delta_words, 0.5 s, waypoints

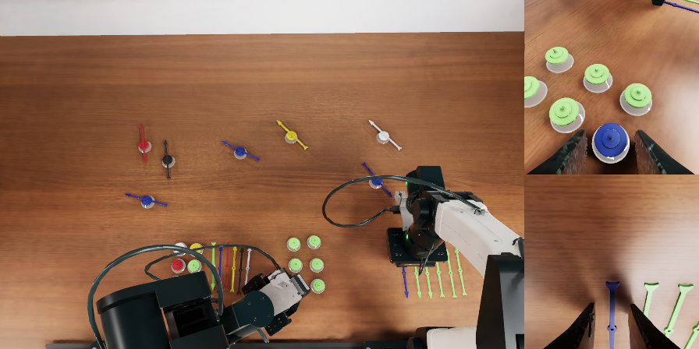R 277 883 181, 1 99 -11, 100 0 1, 23. L 55 882 125, 70 55 45, 54 1 -84, 35. Camera 897, -1 92 38, 100 1 0

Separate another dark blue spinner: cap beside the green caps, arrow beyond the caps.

R left 4 up 27 away 10 ccw 3 open 1 L left 3 up 30 near 1 tipaway 0
